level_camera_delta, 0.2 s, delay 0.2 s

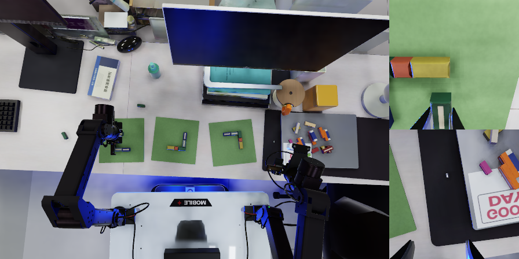R 358 816 -43, 9 91 41, 98 -1 -19, 44. L -293 920 68, -1 100 1, -3 -1 100, 14. Camera 958, 3 100 9, 100 -3 0

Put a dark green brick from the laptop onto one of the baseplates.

R500500500500500500501 L500507498499500498486
